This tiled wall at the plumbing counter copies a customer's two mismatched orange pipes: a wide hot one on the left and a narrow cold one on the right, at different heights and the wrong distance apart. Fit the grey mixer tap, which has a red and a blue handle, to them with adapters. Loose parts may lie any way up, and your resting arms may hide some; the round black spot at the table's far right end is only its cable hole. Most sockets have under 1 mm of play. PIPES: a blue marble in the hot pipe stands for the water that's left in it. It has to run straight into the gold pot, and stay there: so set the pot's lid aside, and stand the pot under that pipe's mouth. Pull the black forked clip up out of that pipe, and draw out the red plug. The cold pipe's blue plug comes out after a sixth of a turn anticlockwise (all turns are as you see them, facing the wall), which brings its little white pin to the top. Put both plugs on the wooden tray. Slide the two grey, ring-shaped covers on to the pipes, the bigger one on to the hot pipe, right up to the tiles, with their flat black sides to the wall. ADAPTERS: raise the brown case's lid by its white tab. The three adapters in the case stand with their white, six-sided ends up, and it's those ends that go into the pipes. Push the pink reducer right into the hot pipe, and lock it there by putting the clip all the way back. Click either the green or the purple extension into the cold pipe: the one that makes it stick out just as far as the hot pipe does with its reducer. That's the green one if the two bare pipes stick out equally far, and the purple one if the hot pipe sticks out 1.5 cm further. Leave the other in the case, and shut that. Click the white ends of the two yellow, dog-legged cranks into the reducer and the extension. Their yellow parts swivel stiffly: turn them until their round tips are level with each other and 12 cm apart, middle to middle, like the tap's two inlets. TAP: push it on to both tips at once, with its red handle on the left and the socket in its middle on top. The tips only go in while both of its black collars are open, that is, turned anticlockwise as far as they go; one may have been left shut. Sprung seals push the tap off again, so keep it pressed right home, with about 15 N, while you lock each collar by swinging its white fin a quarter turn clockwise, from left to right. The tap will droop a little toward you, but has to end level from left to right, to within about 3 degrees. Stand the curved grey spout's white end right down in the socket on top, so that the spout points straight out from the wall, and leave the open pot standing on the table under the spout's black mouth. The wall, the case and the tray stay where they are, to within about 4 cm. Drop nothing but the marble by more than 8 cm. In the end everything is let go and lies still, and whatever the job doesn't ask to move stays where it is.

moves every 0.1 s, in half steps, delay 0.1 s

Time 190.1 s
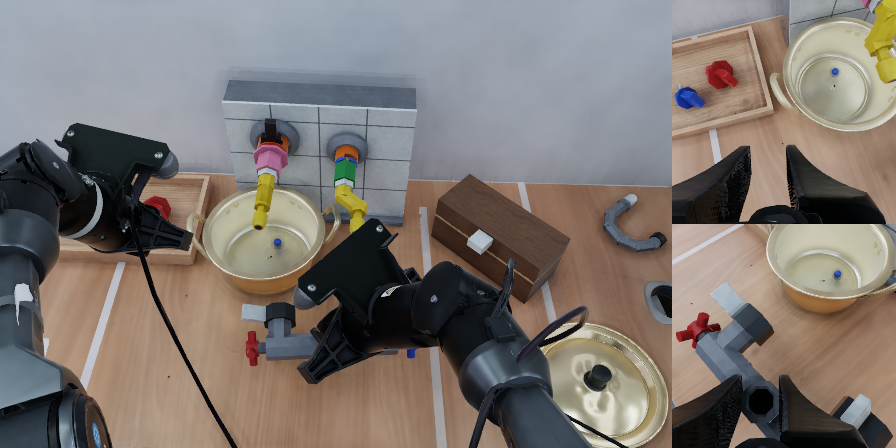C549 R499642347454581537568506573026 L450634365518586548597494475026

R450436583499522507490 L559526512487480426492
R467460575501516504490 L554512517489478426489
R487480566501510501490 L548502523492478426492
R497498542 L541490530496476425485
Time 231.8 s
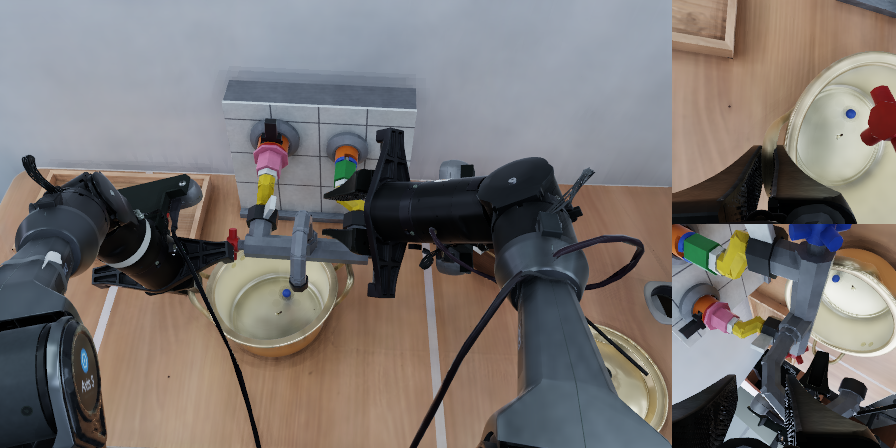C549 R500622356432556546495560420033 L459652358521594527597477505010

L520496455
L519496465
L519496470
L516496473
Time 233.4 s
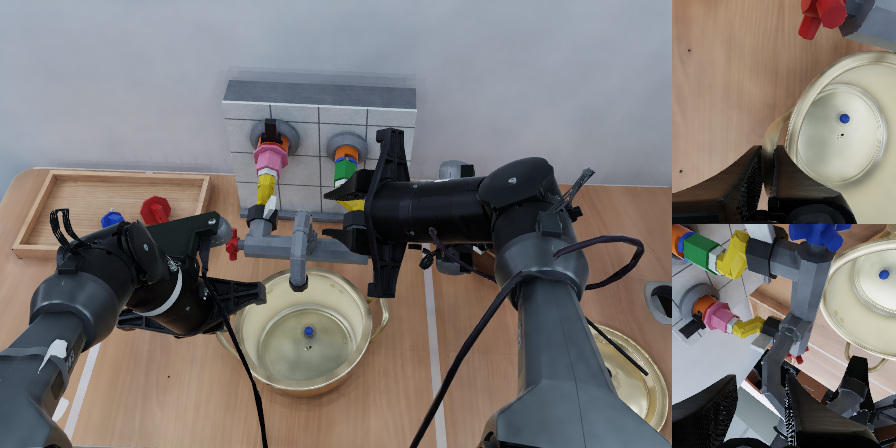C549 R500622356432556546495560420033 L468652347521594528597477506010

L496500496
L497500494
L499500496
hold
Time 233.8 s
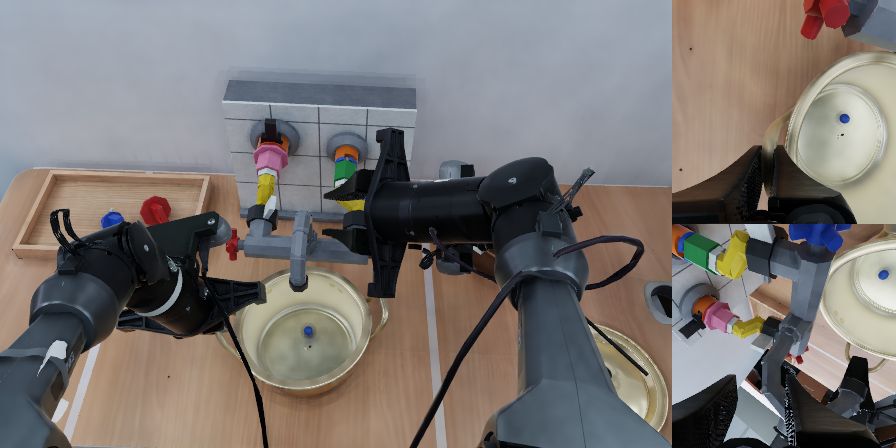C549 R500622356432556546495560420033 L467652347520594528597477507010

hold
hold
R513490499513496485519 L501500501501500499519
R525480497526492469519 L504502501500496497519
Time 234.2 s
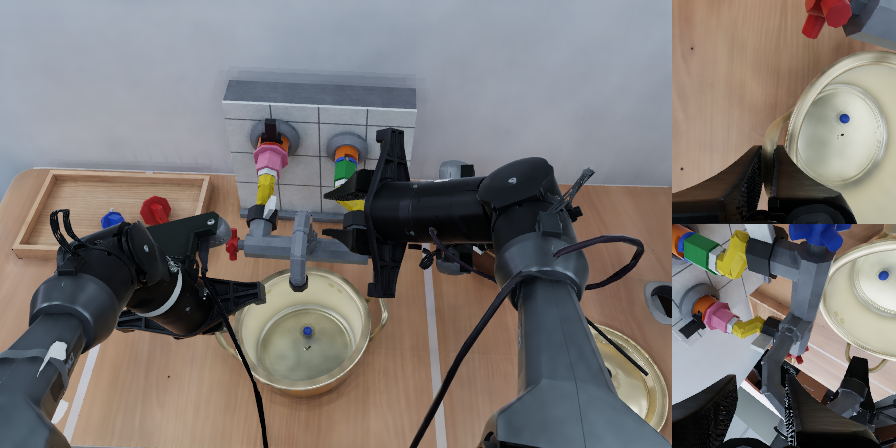C549 R500622356432557547496561421042 L467652347520594527597477507014

R535472496536488457528 L503502503500496497513
R540470498539486451520 L503498506
R542470500540488449529 L499468504
R544470502540488449520 L496440501
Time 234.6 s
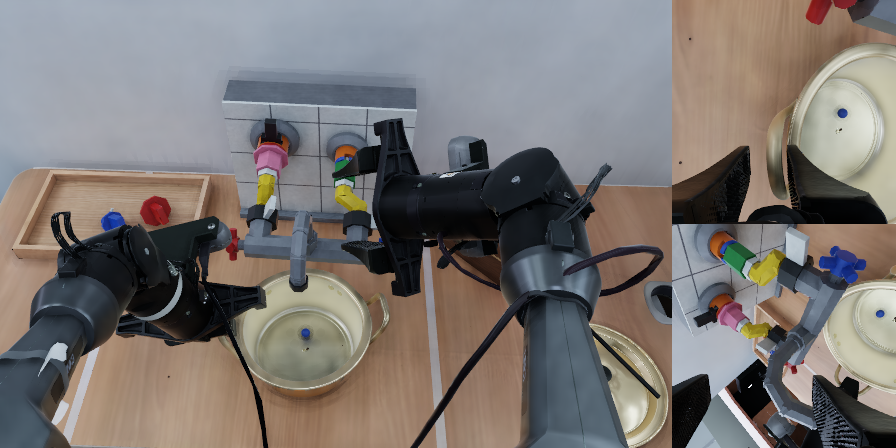C549 R506618355443562553519573435080 L467652346520594526597477508027

R530480505529492466509 L491420514511502500508
R517488506516496482500 L486416525517504500508
R508496506507500493500 L486436531517504500522
R507498507 L491454528516504502519
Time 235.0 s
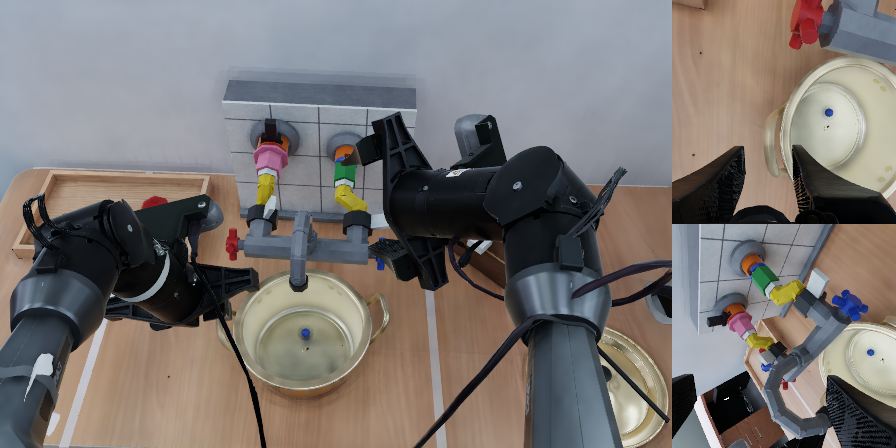C549 R510615355449564557532576444089 L466642347521594528597477505043

R506498506 L496466524514504500528
R504498507 L497470525513504499520
R504498507 L497470525513504499528
R503500503 L497468525513502499519
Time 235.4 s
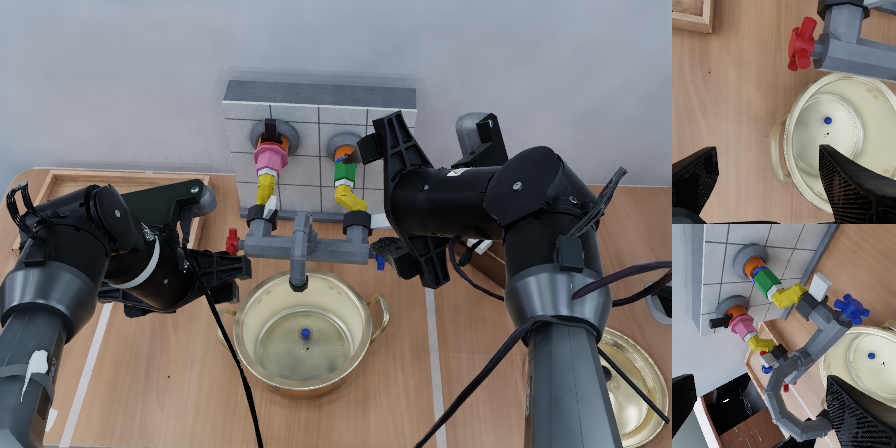C549 R510615356450563559532577445089 L464639349520593531598479501080

L500474523511500497509
L503480517509500497500
L504484516507500496500
L504486516507500496500
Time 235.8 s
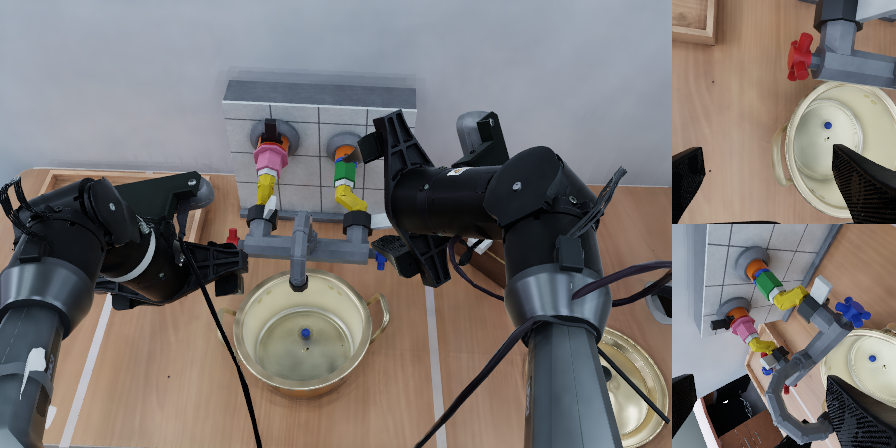C549 R511615356450563559533577445089 L464637349520592533598479500088

L504486516507500496500
L504486516507498496500
L503488511506498497500
L500492508
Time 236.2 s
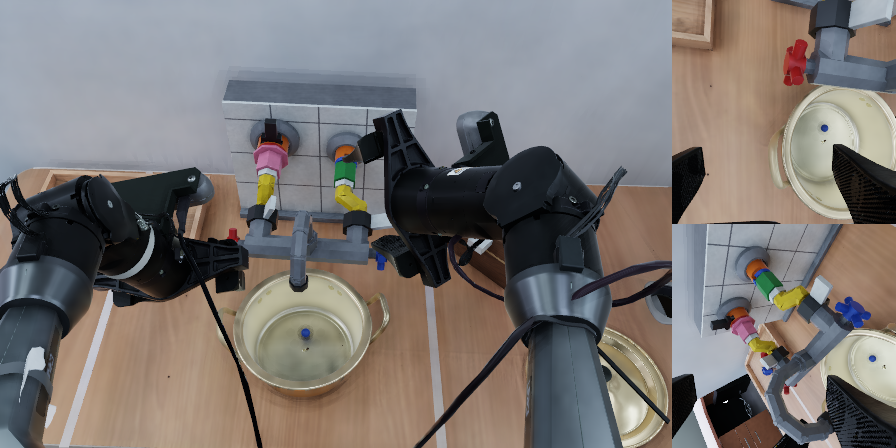C549 R511615356450563559533577445089 L465636350521591534597478500088

L499496507
L500498506
hold
hold
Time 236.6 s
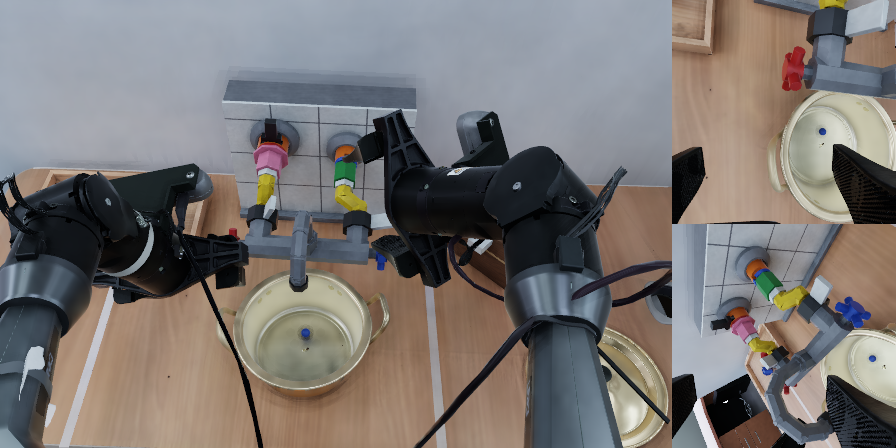C549 R511615356450563559533577445089 L464635351521591536597477500088

hold
hold
hold
hold
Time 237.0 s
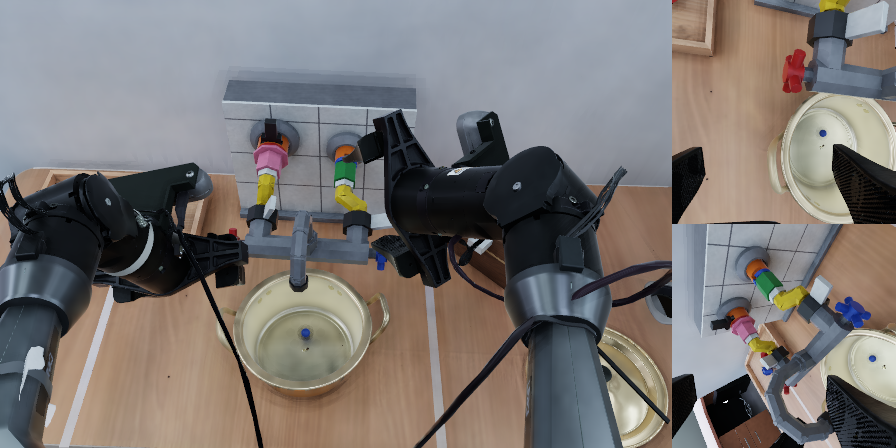C549 R511615356450563559533577445089 L464635351521591536597477500088

hold
hold
hold
hold
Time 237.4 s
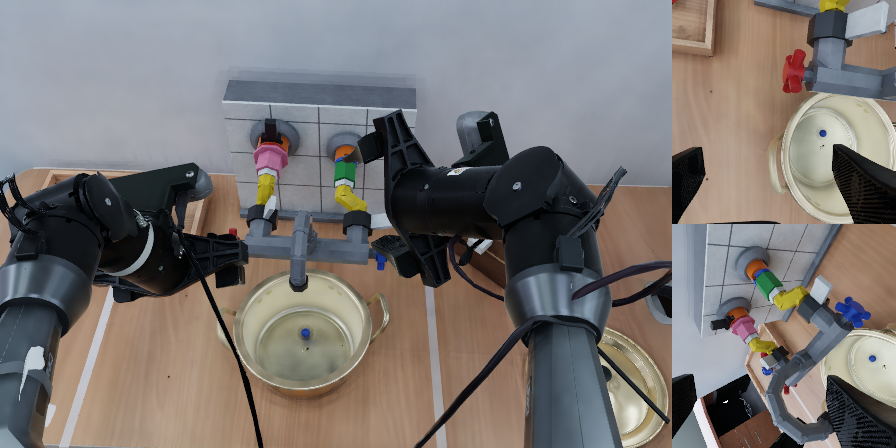C549 R511615356450563559533577445089 L464635351521591536597477500088

hold
hold
hold
hold
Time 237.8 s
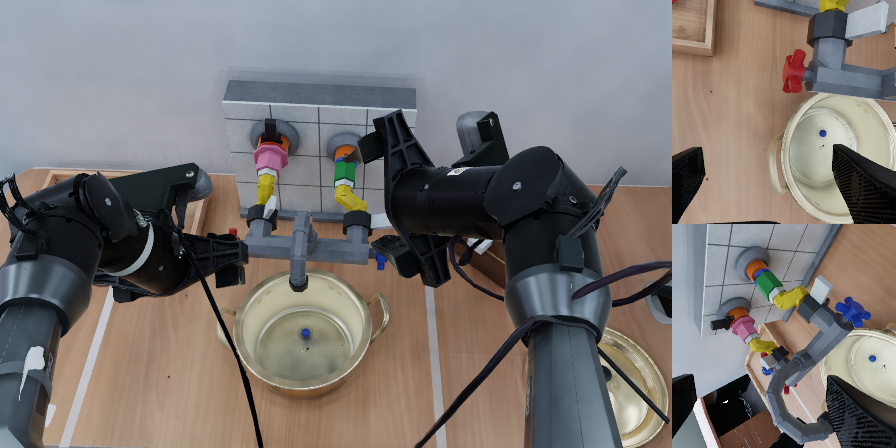C549 R511615356450563559533577445089 L464635351521591536597477500088

done
